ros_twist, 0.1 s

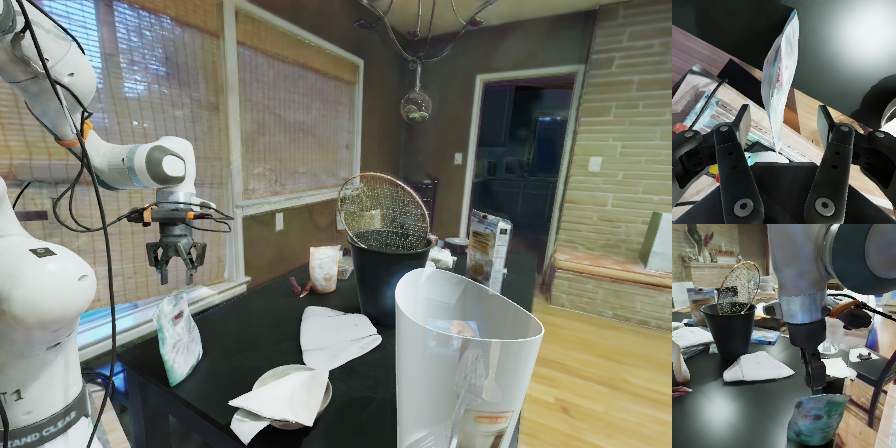R 275 204 230, -13 -16 -98, 69 -73 3, 60. Camera 9 -604 547, 70 68 -21, 70 -71 2

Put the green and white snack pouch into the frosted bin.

twist: {linear: {x: -0.004, y: 0.002, z: -0.002}, angular: {x: 0.02, y: -0.02, z: 0.00}}
gripper: {position: 0.060}
